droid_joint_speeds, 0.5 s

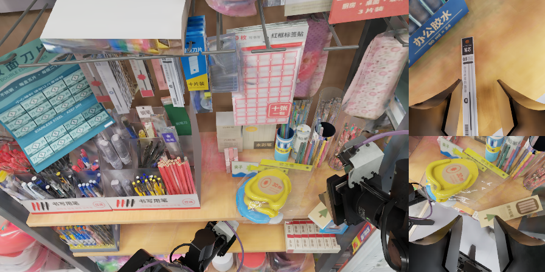R joints 0 70 126 -88 -26 -16, 192 -164 465, 76 43 -48, 50 -87 1, 42. L joints -33 80 5 50 -5 13, 267 85 37, 81 -41 -42, -54 -81 -23, 45. Camera -128 10 1065, 61 13 -78, 8 -99 -10

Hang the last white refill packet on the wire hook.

[0.00, 0.00, 0.00, 0.00, 0.00, 0.00, 0.52, 0.39, 0.24, -0.01, 0.27, 0.37, -0.21, 0.47]
